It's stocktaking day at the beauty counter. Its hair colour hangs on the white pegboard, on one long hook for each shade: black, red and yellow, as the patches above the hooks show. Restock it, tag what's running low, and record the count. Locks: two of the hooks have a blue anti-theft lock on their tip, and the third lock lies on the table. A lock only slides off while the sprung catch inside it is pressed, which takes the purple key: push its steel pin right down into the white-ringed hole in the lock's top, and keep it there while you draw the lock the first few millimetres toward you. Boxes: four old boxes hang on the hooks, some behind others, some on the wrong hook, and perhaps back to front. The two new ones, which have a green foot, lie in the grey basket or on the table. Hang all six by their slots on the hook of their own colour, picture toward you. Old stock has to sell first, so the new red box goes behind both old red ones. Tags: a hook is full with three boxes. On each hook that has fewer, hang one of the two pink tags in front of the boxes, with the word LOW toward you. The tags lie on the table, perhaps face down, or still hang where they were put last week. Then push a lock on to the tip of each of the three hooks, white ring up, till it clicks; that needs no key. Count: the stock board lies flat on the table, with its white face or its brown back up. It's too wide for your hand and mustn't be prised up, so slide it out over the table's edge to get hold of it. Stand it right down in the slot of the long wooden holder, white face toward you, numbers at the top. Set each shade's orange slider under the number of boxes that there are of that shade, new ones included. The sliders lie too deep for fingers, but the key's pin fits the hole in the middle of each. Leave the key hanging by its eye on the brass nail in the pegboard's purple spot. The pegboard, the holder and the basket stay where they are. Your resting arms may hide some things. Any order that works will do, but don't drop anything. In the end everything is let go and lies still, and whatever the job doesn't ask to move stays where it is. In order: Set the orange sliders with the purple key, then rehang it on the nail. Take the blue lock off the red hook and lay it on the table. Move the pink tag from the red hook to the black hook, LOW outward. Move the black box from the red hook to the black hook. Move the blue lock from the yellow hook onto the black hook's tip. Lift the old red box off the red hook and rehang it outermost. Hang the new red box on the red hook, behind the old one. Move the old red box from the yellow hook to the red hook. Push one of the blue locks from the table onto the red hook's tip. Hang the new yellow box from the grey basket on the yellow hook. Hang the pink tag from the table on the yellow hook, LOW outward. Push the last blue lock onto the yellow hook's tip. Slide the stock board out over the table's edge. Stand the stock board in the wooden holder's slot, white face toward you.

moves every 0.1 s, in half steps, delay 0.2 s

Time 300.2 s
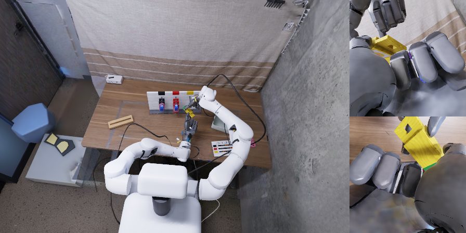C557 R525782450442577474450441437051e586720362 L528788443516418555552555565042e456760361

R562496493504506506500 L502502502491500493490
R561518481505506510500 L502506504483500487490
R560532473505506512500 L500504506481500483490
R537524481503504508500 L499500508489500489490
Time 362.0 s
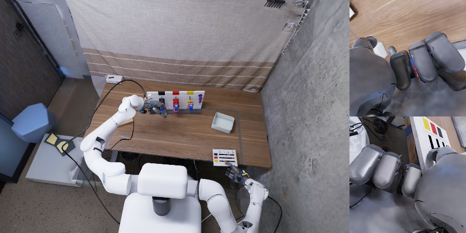C557 R590834367431499572499400498008e581769253 L484775428552571452505553584026e386745357

R446448522510496495495
R446448524512494495495
R444450524512494495495
R444454524510494495495
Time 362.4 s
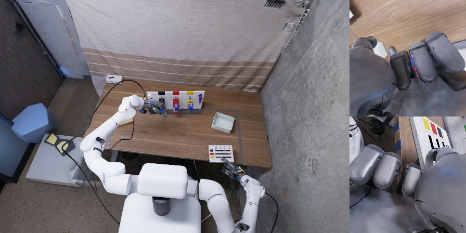C557 R579824372429497570495401490008e577770250 L484775428552571452505553584026e386745357

R440456525512494495495
R438456527514494495495
R438454527514494495495
R438456527514492497495
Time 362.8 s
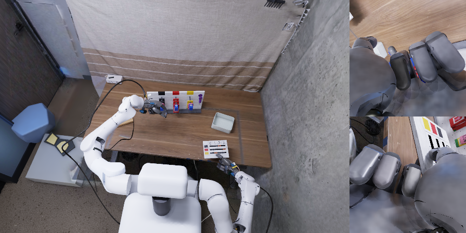C557 R568816377426495567492402483008e573772249 L484775428552571452505553584026e386745357

R438458529516492497495
R438462531516494495495
R434464529516494497495
R432464529518492497495
